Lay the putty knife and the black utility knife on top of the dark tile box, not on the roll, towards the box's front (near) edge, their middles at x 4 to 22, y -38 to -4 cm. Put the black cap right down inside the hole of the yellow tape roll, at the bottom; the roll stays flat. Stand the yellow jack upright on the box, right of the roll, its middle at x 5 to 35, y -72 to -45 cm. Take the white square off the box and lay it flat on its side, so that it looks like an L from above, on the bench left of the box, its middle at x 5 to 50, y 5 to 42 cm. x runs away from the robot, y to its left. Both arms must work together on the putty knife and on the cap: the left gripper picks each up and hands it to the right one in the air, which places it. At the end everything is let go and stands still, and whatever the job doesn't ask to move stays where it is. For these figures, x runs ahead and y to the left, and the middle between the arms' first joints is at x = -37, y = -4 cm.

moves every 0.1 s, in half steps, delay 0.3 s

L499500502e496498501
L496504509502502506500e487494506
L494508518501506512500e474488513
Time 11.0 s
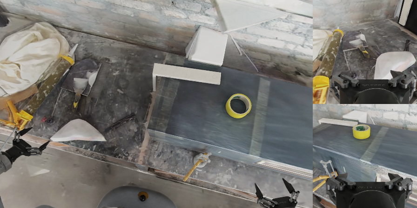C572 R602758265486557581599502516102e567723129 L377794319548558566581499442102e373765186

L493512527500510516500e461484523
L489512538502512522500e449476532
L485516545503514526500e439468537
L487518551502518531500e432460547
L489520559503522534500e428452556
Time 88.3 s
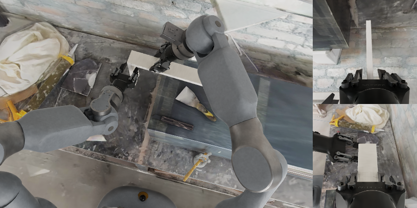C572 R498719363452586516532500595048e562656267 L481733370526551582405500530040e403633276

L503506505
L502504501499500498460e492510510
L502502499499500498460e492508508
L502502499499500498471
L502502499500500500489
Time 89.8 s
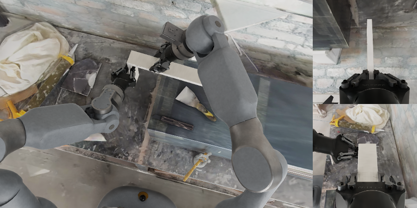C572 R498719363452586516532500595048e562656267 L481734372527550582405501530011e402635279

R500506500498500501507 L505490505
R500508500 L505490505
R500508500 L505490505
R499506498 L503490505
R519472485503500510500 L503492505
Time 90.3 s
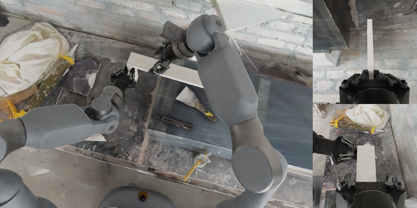C572 R498718363452586516532500595071e562656267 L481736371526551582405501530011e402635279

R538438471507500519500 L503492505
R555420457508500523500 L503492505
R549428442508498523500e570478419 L503492505
R527462460504498514500e538482447 L503492505
R513492486 L503494503
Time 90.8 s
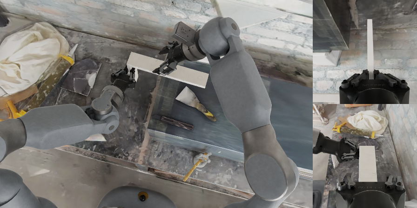C572 R503710359444581518532501595071e568655262 L481735371526551582405501530011e402635279

R497508495 L502496501
R497506497 L502496499
R499506498
R499504498
R499504498
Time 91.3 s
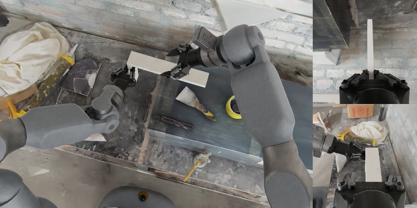C572 R507703354438576520531501595071e576653253 L481735372526551582405501530011e402635279

R499504498
R499504498
R499504498
R499504498
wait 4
L485526491486490493490
L471550483474480488490
L464562481470478487490
L466560480470480487490
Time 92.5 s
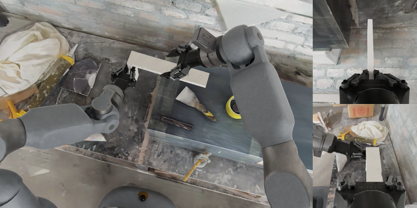C572 R507703353438576520531501595071e576653253 L481735371526552582404503529011e401635279

L464558481470478487490
L464558481470478487490
L466558480470478487490
L466558480470478487490
L466558480469478485490
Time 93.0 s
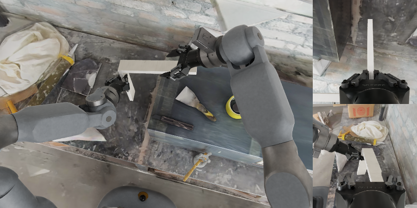C572 R507703353438576519531501595071e576653253 L472749366518570570402519507011e394641283

L466558480469478485490e476524511
L464558481470478487490e478522510
L462558481472480487490
L461560479470478487490
L461562477470478487490
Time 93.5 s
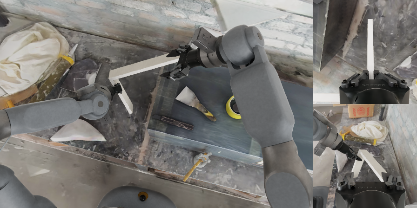C572 R507703353438576519531501595071e576653253 L463763360515584551406529480011e386648287

L463560479470478487490
L461562479470478487490
L463562479469478485490
L463560479467478486490
L463562479468478488491e487534514
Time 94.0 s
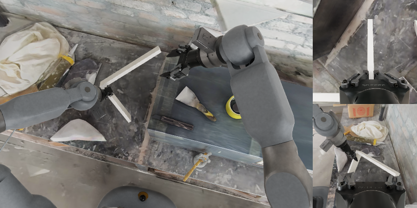C572 R507703353438576520531501595071e576653253 L454778355518594531417531454011e378657289

L464560483470478487491e489532513
L464562481470478487491
L464562481470478487491
L466564480469478485491
L468564482469478485491
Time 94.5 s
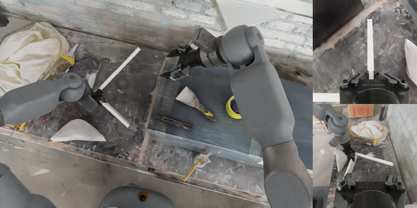C572 R507703353438576520531501595071e576653253 L445792350526596508432524431011e373666292

L469566483470478487490
L473564484470478487491
L480566489469478485490
L484568494469478485490
L491560498483486492490
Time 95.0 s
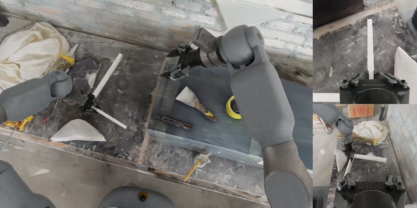C572 R507703353438576520531501595071e576653253 L437808345537592489450510414011e370679297

L497546503
L510526499e521510515
L509518495e518506514
L505510495498502499522
L502506493498502499522
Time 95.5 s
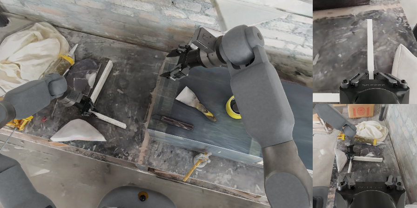C572 R507703353438576520531501595071e576653253 L433822344546587480462499408011e372690302

L502506493498502501519
L501506487498502501506
L501506487
L501506487
L501506487
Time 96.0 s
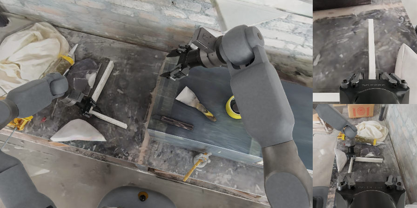C572 R507703353438576520531501595071e576653253 L434823345546587480461500408031e373690303

L501506487
L480466495
L458424507
L447398525
L448398524
L469442515
L491482506
L498502494
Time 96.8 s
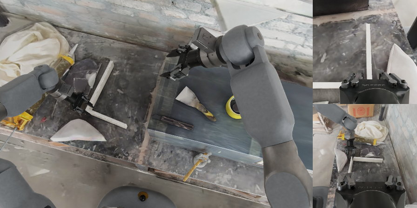C572 R507703353438576520531501595071e576653253 L426808347546586479460498408031e369685298

L500502494
L501502496
L501502496
L501502496
L499502496
L499502496
L499502496
L499502496
L499502496
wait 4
R498504499e501496496
R494516493501502496500e497488490
R489532482500504494500e492476479
R487548468497506490500e488464470
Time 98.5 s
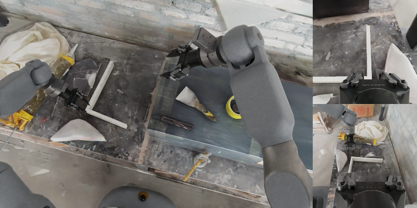C572 R507704353438576520531501595071e576652253 L423803349546586479461499408031e366682295

R495568458494510487500e482456463
R505584447493514487500e477450454
R522598434490520486500e475446445
R546608424488528487500e473444437
R566612412488534487500e469444430
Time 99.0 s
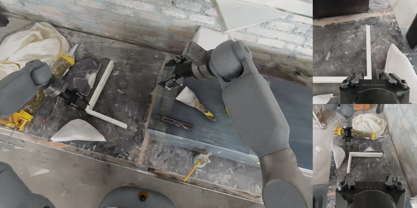C572 R505715348444580523538500592071e573645246 L423803349546586479461499408031e366682295

R587614400486542485500e467448424
R600608386484550488500e467452422
R609600374487554489500e466458418
R611592363487556489500e466464418
R603580357485556490500e467470424
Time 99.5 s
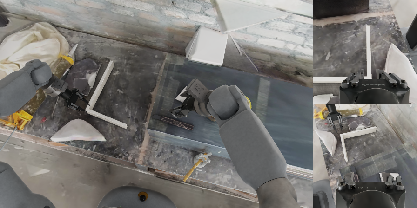C572 R520741330461587531565502576071e566633231 L423803349546586479461499408031e366682295

R589568358485554491500e471476429
R571556369488550493500e473482439
R552544385488540495500e478488448
R534530410491530496500e483492461
R519516445495518497500e489496476
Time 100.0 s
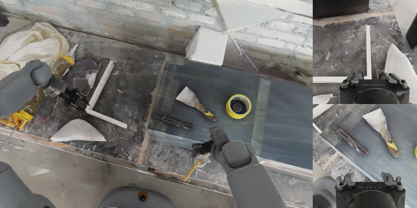C572 R546761299486593534594502535071e559625213 L423803349546586479461499408031e366682295

R506506478498506501500e495498489
R501500496
hold
hold
hold
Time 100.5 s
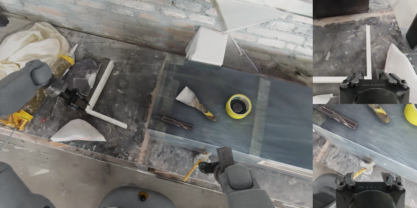C572 R552766283493595531599501517071e557624206 L423803349546586479461499408031e366682295

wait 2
R499526513
R496556524
R493566519498502501500
R493568519
R493570520e543540584
R492568517e541542578
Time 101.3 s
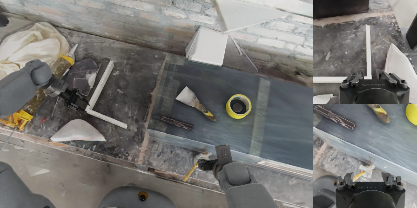C572 R552772287494594532599501517071e560626214 L423803349546586479461499408031e366682295

R493550512
R496538507
R498528507
R497522505
R499512502500500500460
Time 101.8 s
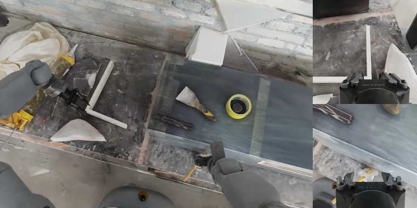C572 R551787291494595532599501516071e567633232 L423803349546586479461499408031e366682295

R498504501500500500460
R498502501500500500460
R498502499498500501460
R498502499498500501460
R498502499500500500460
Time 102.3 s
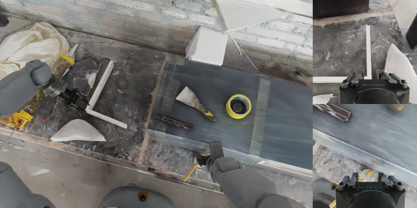C572 R551790292494595532599501516043e568636236 L423803349546586479461499408031e366682295

hold
hold
R499496498
R499492498
R498478499
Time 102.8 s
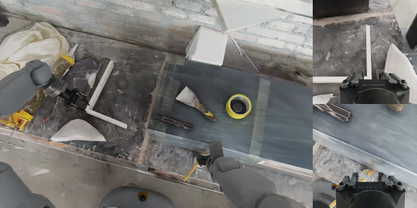C572 R551790292494595532599501516043e568636236 L423803349546586479461499408031e366682295

R499468502
R500434494500496500490
R502406483500492500490
R510390485504484499490
R521390484504480499490
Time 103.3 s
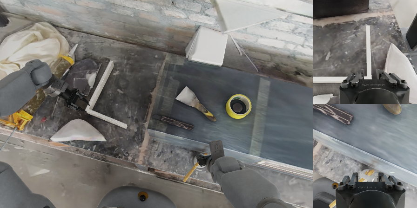C572 R550785291494595531599501516043e566633230 L423803349546586479461499408031e366682295

R531392484504482499490
R539392490504482499490
R549394491504482499490e456490412
R556396491506484498490e449490433
R568400490505484497490
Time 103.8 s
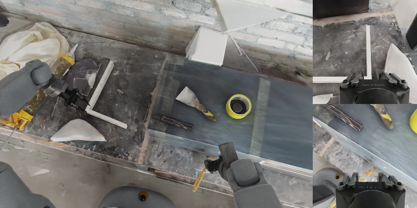C572 R554761284488595528595502532043e559625202 L423803349546586479461499408031e366682295

R568404490504482499490
R573408493504482499490e492504471
R577410492506482498490e495502481
R584414490504482499490
R587418491504482499490
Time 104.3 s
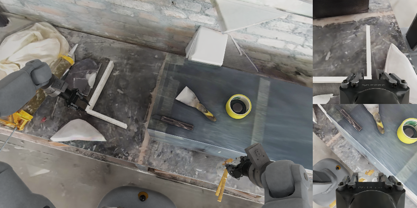C572 R567738278483595525587502549043e553625186 L423803349546586479461499408031e366682295

R590422495504482499490
R589424493504482499490
R558452499504492499490
R524480506
R501498504
